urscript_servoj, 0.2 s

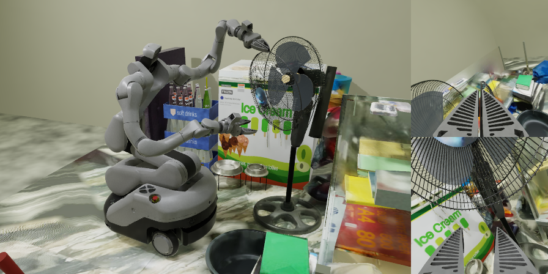R joints -34 -17 -47 -114 60 -32 -8, 457 296 650, 42 89 -18, 73 -45 -51, 68. L joints 7 84 -20 -115 -67 70 -40, 529 287 1092, 83 -48 -29, -56 -75 -36, 5. Base. Head 19 21. Camera 1184 -1579 1312, -45 82 -34, 88 48 0
servoj([-0.5866, -0.2982, -0.8219, -1.9897, 1.0406, -0.5561, -0.1478]) # right
rq_move(110) # right
servoj([0.1278, 1.4738, -0.3495, -2.0015, -1.1720, 1.2145, -0.7020]) # left
rq_move(245) # left
set_base([0.000, 0.000, 0.0000])
set_head([0.3258, 0.3587])

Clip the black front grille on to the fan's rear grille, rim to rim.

servoj([-0.6175, -0.2450, -0.8377, -1.9761, 1.0100, -0.5282, -0.1695]) # right
rq_move(107) # right
servoj([0.1172, 1.4688, -0.3464, -2.0028, -1.1684, 1.2173, -0.7052]) # left
rq_move(255) # left
set_base([0.000, 0.000, 0.0002])
